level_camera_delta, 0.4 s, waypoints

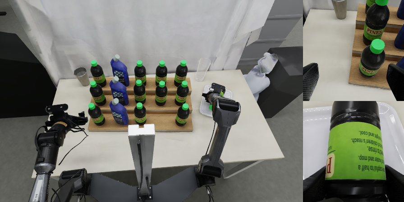R 432 941 648, 42 76 49, 84 -13 -53, 65. L -358 686 382, -12 63 77, 99 3 13, 87. Camera 976, 0 83 56, 100 0 0

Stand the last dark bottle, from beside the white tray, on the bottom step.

R500462499500500500473 L500500500500500500501
